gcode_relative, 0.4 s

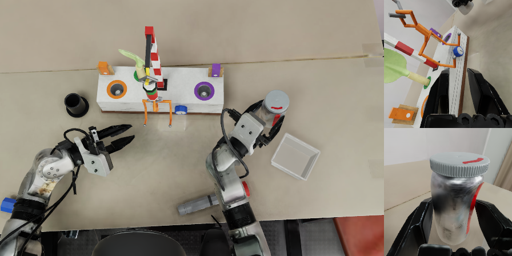R 370 -225 103, 73 -68 -6, -68 -73 4, 50. L 317 89 101, 47 -85 -22, -66 -18 -73, 23. Camera 79 -54 924, 29 0 -96, 1 -100 0

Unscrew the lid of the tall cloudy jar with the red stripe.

T1 G91 G1 X-12.4 Y21.2 Z10.5 A-3.8 B6.4 C14.3 S7.9
T2 G91 G1 X-23.6 Y-9.7 Z9.9 A8.1 B-11.8 C-8.2 S33.5
